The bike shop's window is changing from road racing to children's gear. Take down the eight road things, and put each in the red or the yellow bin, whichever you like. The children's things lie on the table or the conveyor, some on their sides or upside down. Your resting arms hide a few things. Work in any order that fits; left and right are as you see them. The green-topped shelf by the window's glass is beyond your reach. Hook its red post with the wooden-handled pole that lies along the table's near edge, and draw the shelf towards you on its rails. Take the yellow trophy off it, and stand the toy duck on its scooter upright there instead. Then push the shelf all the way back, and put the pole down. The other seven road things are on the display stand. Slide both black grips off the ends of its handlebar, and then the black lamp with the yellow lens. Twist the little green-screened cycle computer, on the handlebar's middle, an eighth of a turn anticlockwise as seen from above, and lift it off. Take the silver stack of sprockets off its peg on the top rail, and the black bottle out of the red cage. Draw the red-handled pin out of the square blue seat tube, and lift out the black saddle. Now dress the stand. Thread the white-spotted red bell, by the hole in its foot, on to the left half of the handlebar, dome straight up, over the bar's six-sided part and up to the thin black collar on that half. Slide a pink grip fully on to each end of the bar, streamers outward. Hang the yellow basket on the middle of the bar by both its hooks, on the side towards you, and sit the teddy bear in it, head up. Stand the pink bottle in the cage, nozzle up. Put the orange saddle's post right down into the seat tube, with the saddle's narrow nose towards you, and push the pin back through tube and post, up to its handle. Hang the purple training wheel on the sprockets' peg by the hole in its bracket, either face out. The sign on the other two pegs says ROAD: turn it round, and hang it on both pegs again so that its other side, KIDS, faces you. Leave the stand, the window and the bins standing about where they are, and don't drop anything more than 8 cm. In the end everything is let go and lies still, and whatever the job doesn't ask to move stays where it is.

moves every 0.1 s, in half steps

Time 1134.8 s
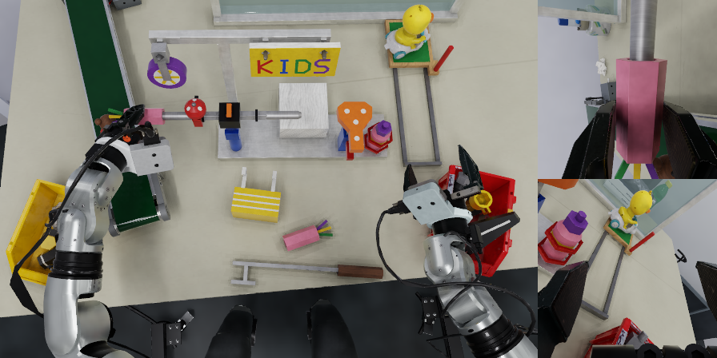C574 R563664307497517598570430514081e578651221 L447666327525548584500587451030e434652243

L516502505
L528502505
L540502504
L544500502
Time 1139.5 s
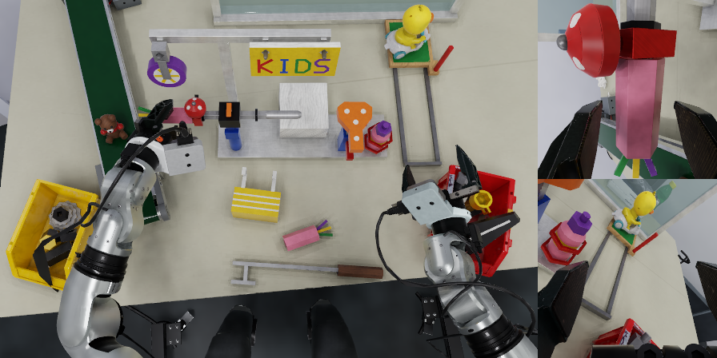C574 R561665307493520598571432518081e578651221 L458666326525548584499587451050e435654244

R446542500471464515500 L488476453
R434552495463458518500 L492474454
R424558489459452520493 L495482470
R421560482457448520493 L501490486
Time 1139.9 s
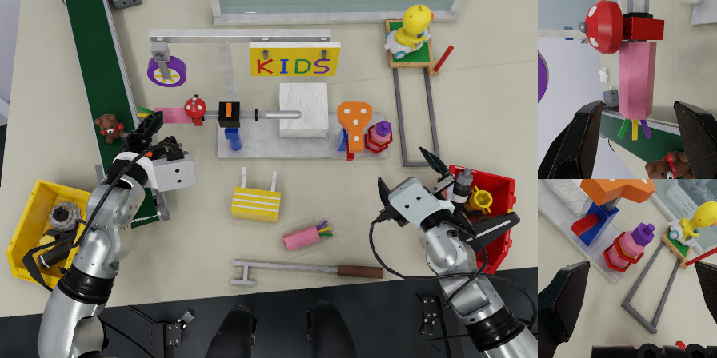C574 R550673306467537587568446550077e578650224 L457661320525548584499587451050e431653239

R429556475459450518489
R435550473461454518492 L496504498
R441544471465460516490 L496506500
R443538471469462517493 L496506498
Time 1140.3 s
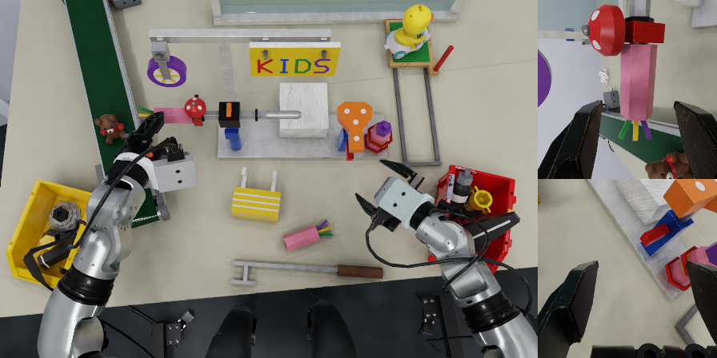C574 R539681302442550564555465576065e577651228 L457661319525548584500587451050e431653239

R447534470471464513490 L496504500
R449530470473462511493
R449524468476460509495
R452522466478458505500
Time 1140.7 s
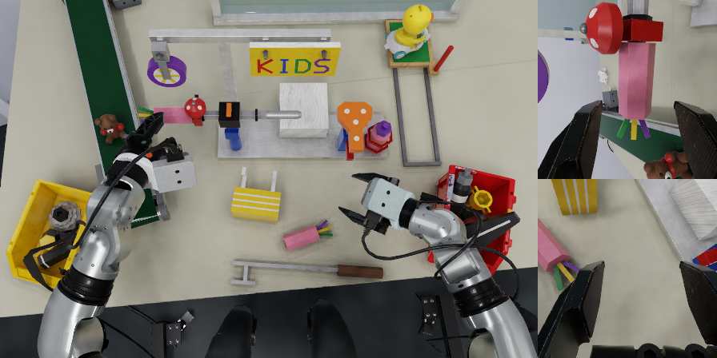C574 R530685297426554541537481591056e574654233 L457662319525548584500587451050e431653239

R454522462478456501500
R456520462480456499500
R460520460480456497500
R462522460480458497500
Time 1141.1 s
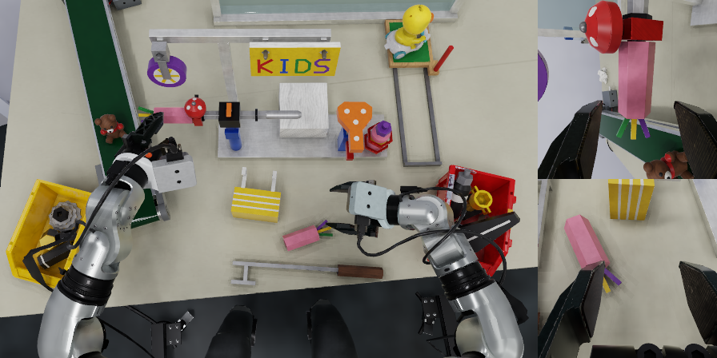C574 R523688290419557514512492599056e571655239 L456662319525548584500587451050e431653239

R470524461484458491500
R472526463491458486500
R478526465497456482500
R479526467499456480500
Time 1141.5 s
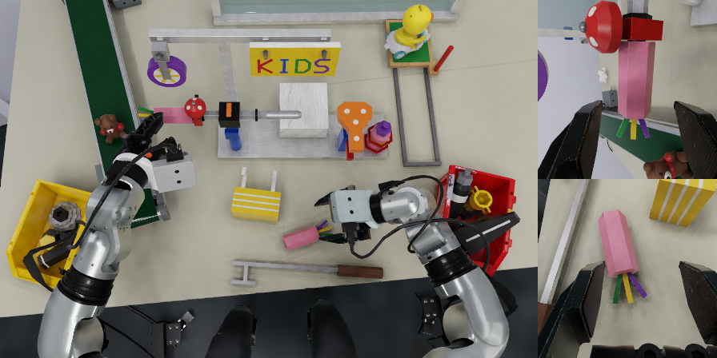C574 R519692285424564491486497599056e567656243 L456662319525548584500587451050e431653239

R483522473499462480500
R485520477501466482500
R489512485500478490500
R494506492500488496500
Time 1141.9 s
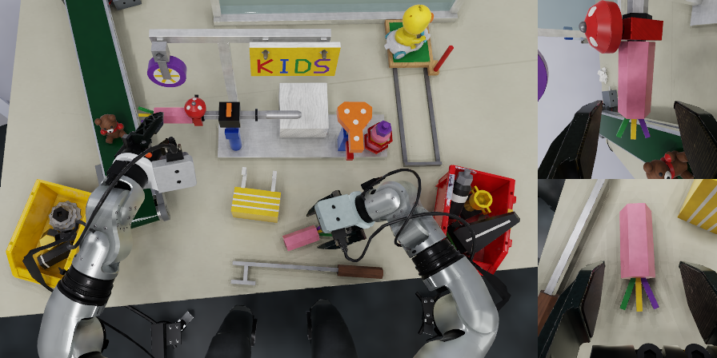C574 R517696281433571480470499595056e565656246 L456662319525548584500587451050e431653239

R494500496
R492496498
R492496500
R492496498
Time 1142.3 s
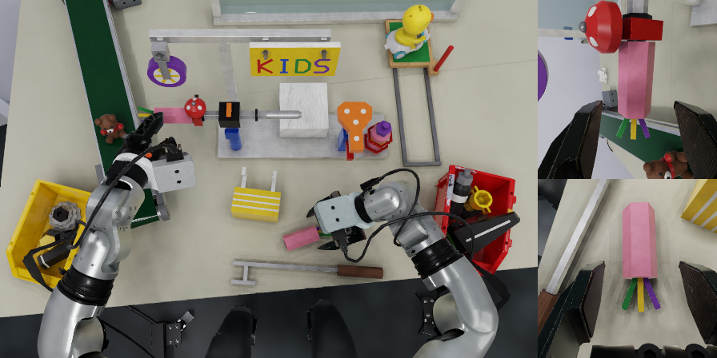C574 R517696281433571479469499595056e565656247 L456662319525548584500587451050e431653239

R494498500
R496498500
hold
hold
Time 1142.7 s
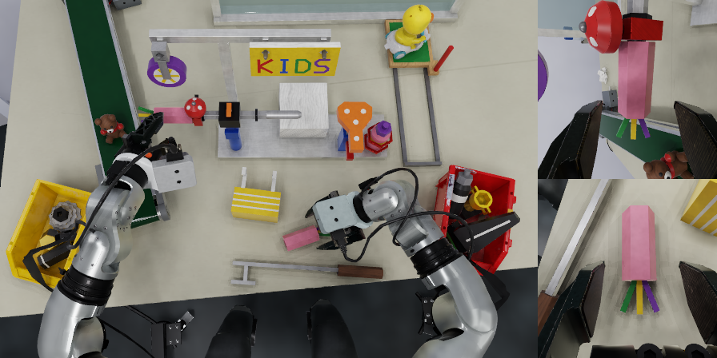C574 R517695281433571478468499595056e564656247 L456662319525548584500587451050e431653239

hold
R488510495
R478520491
R480518491498498500500
R486520491
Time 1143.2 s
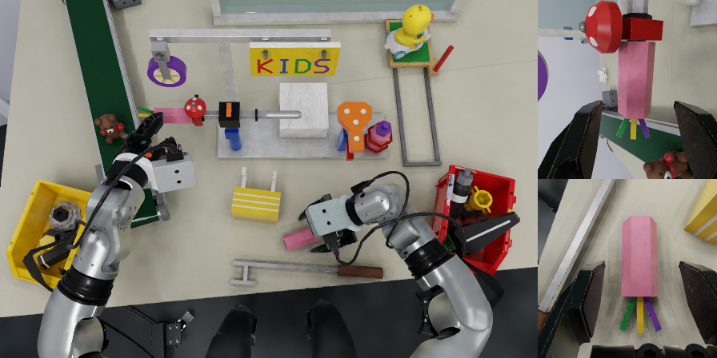C574 R513697280433571477467499594056e563657247 L456662319525548584500587451050e431653239

R488520493
R488518495
R492514496e500494504
R492514496e500494504
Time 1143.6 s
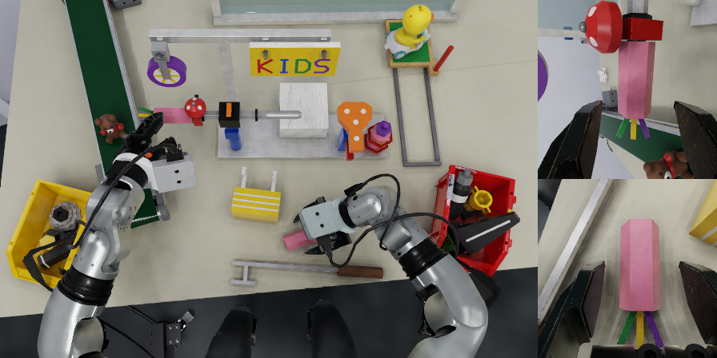C574 R511700279434571477466499594056e562658248 L456662319525548584500587451050e431653239

R490514494
R490514496
R488512495
R492508496
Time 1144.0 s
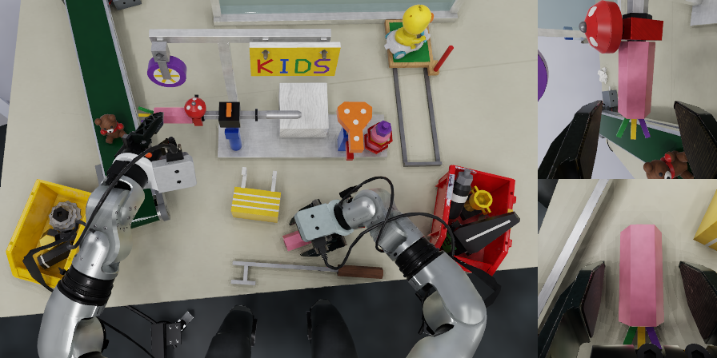C574 R510702279433571477467499594056e562658248 L456662319525548584500587451050e431653239

R498506498500502498465
R500504498500502498465
R500504498498500498478
R502504498498500500491
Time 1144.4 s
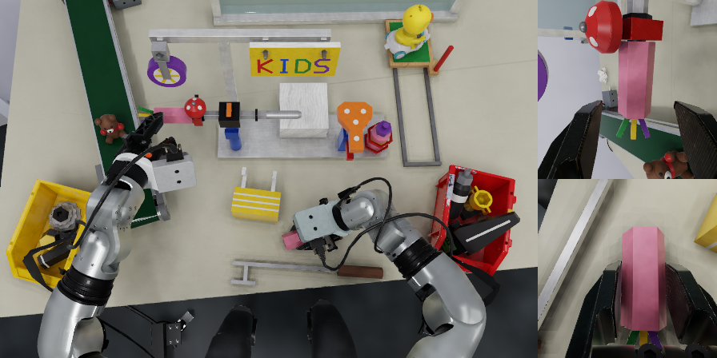C574 R509702279433571477467499594029e562658248 L456662319525548584500587451050e431653239

R502504498498500500492
R502504498500502500492
R502504498
hold
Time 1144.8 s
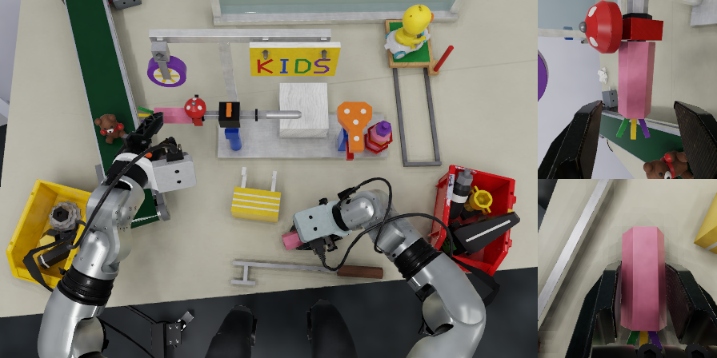C574 R509702279433571477467499594029e562658248 L456662319525548584500587451050e431653239

R502502498
R502502498
R502502498
R502502498
